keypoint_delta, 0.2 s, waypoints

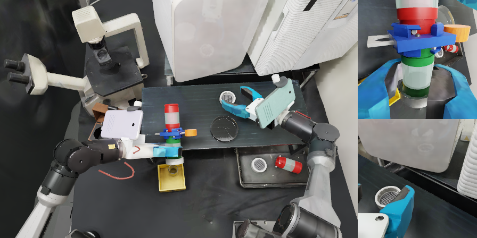R 188 708 388, -58 40 71, 77 0 64, 75. L -19 701 203, 69 66 30, 73 -64 -25, 33. Camera 910, 0 92 40, 100 0 0

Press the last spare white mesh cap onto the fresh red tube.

R496512507495497497502497503 L500501500475522509523480492
